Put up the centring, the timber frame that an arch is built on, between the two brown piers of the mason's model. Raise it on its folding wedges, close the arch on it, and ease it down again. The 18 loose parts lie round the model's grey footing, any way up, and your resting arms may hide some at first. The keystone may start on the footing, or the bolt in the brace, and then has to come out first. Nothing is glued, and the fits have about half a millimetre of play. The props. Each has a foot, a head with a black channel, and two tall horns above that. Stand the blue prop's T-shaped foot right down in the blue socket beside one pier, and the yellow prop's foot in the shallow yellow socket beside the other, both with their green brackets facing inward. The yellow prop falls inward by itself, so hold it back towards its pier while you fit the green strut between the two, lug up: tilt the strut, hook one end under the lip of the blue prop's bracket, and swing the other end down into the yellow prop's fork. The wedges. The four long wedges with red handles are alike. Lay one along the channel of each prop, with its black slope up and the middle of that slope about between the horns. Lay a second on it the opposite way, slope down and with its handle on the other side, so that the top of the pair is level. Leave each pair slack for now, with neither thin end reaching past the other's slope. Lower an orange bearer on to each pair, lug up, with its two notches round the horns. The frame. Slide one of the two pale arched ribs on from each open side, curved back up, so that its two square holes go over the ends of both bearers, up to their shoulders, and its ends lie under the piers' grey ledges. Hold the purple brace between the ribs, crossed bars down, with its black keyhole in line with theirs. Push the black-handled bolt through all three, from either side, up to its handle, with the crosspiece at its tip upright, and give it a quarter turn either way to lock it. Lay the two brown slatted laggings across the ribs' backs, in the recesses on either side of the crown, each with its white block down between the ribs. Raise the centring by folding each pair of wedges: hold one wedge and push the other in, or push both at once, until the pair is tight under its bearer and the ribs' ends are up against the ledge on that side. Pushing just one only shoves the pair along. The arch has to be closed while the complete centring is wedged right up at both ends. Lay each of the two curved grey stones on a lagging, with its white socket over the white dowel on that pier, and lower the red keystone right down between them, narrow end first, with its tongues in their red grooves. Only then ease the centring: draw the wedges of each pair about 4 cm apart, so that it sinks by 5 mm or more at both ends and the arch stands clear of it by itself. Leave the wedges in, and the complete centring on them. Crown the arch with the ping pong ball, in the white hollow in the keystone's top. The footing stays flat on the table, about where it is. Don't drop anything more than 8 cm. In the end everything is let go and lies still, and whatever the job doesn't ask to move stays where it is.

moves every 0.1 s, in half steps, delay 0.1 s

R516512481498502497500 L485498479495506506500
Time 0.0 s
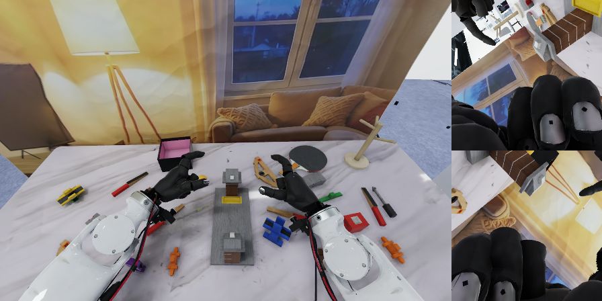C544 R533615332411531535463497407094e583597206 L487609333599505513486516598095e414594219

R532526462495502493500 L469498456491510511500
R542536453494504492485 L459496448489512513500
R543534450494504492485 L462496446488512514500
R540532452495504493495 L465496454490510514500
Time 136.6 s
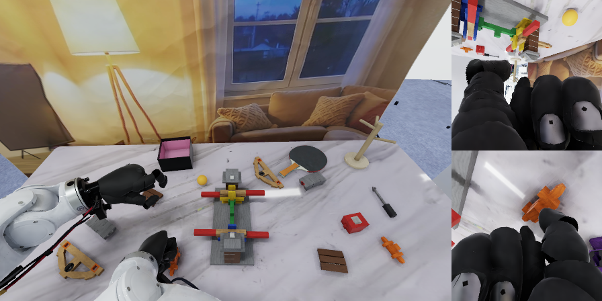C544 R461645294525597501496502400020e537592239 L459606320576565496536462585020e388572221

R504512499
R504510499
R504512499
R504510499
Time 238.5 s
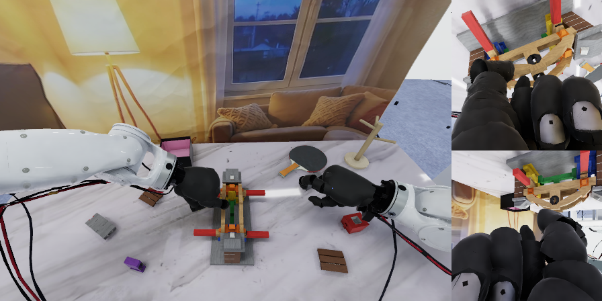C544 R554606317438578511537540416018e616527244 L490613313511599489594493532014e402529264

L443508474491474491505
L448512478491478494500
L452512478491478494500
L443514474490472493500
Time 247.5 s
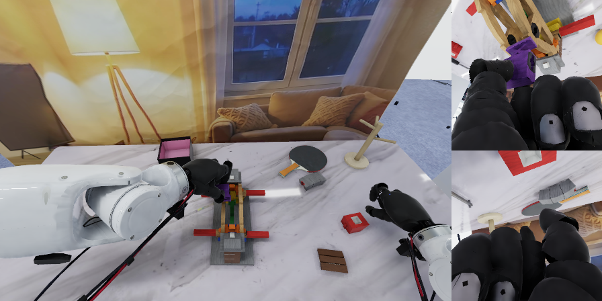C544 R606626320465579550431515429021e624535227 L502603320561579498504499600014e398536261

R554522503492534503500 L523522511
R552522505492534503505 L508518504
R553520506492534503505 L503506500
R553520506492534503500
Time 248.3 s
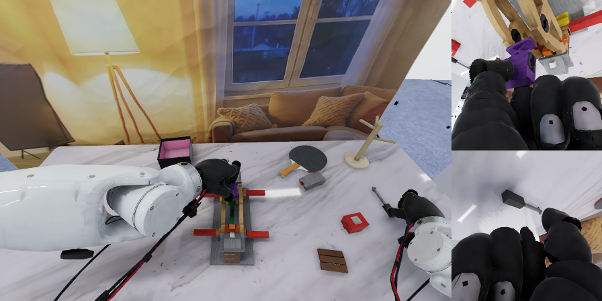C544 R630635321487584554404503473025e621538234 L506605322562579499504499600014e402538264

R523510505496514501500e496514505
R528512502496518501500e495516506
R525510504498516501500
R521508505498512501500
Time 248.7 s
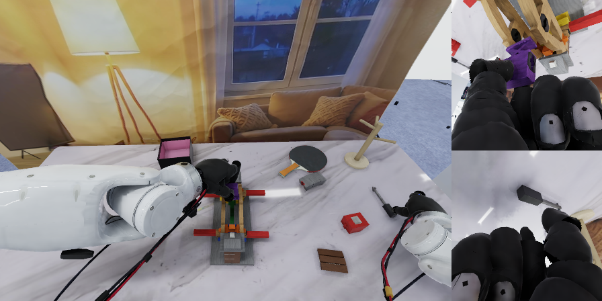C544 R636637322493585552401501486025e620540236 L506605322562579499504498600014e402538264

R514506502498508501500
R508508504498504501500
R505510507498504501500
R505512507
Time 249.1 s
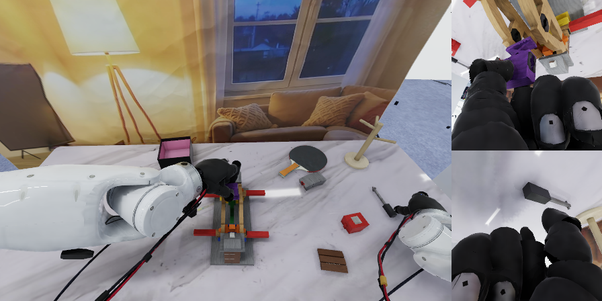C544 R638639322495586551400500491025e618542238 L506605322562579499504498600014e402538264

R505512507500504500500
R506512505
R502506506
hold
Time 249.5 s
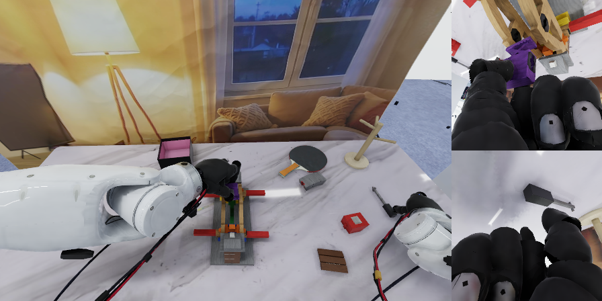C544 R639641324497586551400500494025e617543240 L506605322562579499504498600014e402538264

hold
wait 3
L502500499502498499490
L502504499
L502510496
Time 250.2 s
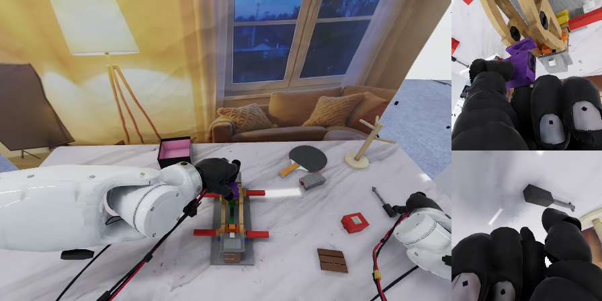C544 R639641324497586551400500494025e617543241 L506605323562578500503497600014e402539264

L500512497
L500512497
L498508497
L496506498
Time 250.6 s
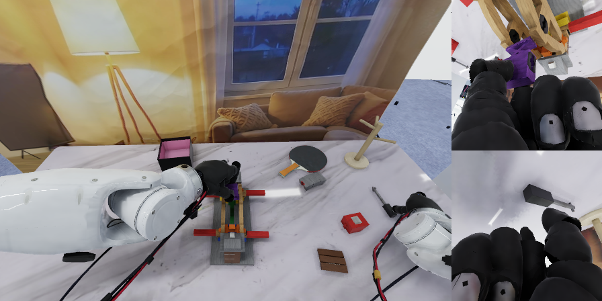C544 R639641324497586551400500494025e617543241 L506607322562578500503497600014e403539264

L499506498499500508490
L504506499500500517490
L512502499501502519490
L512502499501502519490
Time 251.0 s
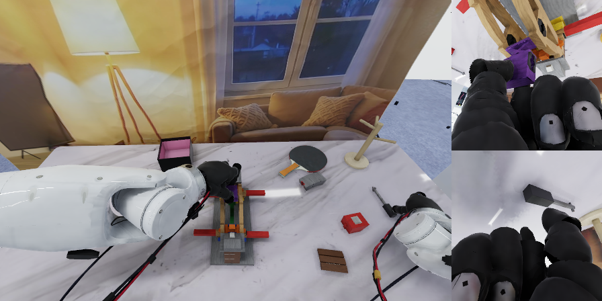C544 R639641324497586551400500494025e617543241 L506608322556583500503498600014e404538266

L507508500501500512490
L506512498
L500514500
L499514498
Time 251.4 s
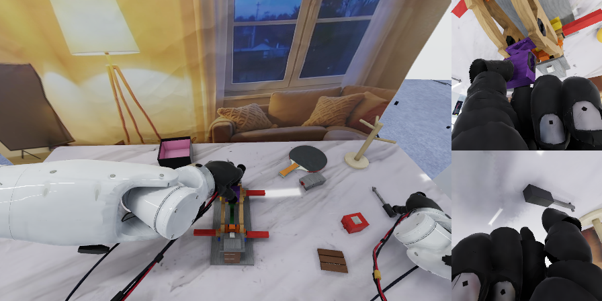C544 R639641324497586551400500494025e617543241 L508609322551586500503498600014e408537268

L500514497
L500516497
L500516497
L500516497
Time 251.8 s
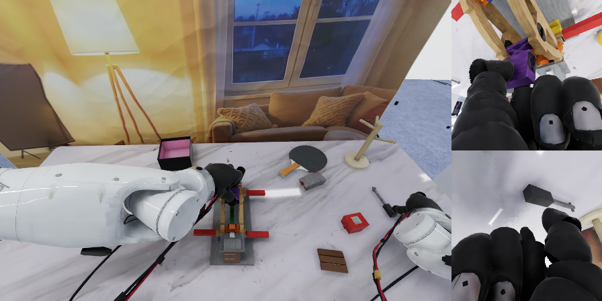C544 R639641324497586551400500494025e617543241 L507611323550586501503497600014e408538268

L500516497
L500516497
L500516497
L500516497
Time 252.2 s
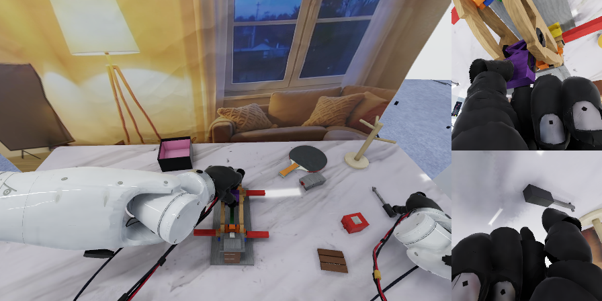C544 R639641324497586551400500494025e617543241 L507614323550586501503497600014e409539268

L500516497
L500516497
L502516496
L500516497
